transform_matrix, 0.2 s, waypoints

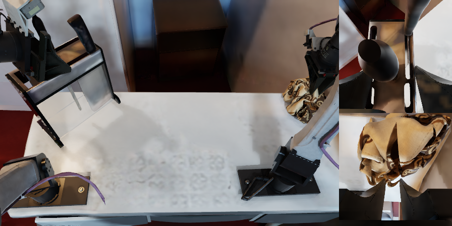R 256 -477 96, -1 4 -100, -1 -100 -4, 24. L 229 246 261, 61 -63 -47, -71 -71 2, 72. Camera -200 18 653, 56 -5 -82, -5 -100 3
right matrix: 1.000 -0.009 -0.013 0.256 -0.008 -0.999 0.041 -0.477 -0.013 -0.041 -0.999 0.096; gripper: 0.024
left matrix: 0.346 -0.709 0.615 0.229 -0.324 -0.705 -0.631 0.246 0.881 0.019 -0.473 0.261; gripper: 0.072

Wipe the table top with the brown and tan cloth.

right matrix: 1.000 -0.003 -0.009 0.155 -0.003 -0.999 0.037 -0.478 -0.009 -0.037 -0.999 0.094; gripper: 0.000
left matrix: 0.347 -0.714 0.608 0.229 -0.325 -0.700 -0.636 0.246 0.880 0.023 -0.475 0.262; gripper: 0.058
